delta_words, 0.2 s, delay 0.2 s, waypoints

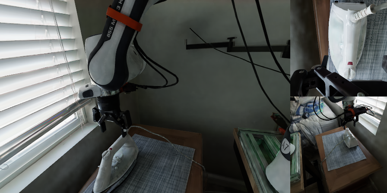R -137 325 453, 0 100 0, 92 0 -40, 87. Camera 502, -2 37 93, 100 6 0

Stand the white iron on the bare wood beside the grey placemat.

R left 3 down 43 near 1 tipaway 0
